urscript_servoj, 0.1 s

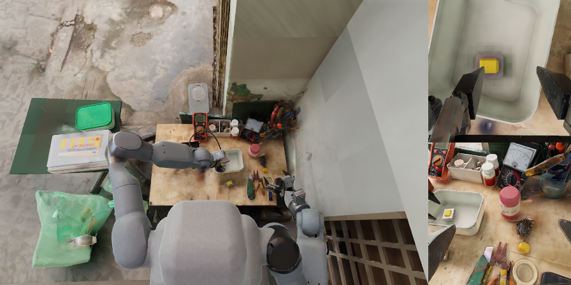R joints -123 69 70 136 28 -28 -30, 295 -320 260, 78 25 -58, 29 -96 -2, 101. L joints -21 -71 96 -97 -90 29 -12, 389 -84 85, 13 -38 -92, -95 -31 -1, 54. Camera 60 -19 1337, 35 -1 -94, -2 -100 0
servoj([-2.1486, 1.1991, 1.2279, 2.3793, 0.4947, -0.4835, -0.5279]) # right
rq_move(0) # right
servoj([-0.3637, -1.2385, 1.6697, -1.6928, -1.5622, 0.5037, -0.2172]) # left
rq_move(120) # left

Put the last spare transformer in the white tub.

servoj([-0.3563, -1.2255, 1.6584, -1.7925, -1.6027, 0.5087, -0.3123]) # left
rq_move(118) # left
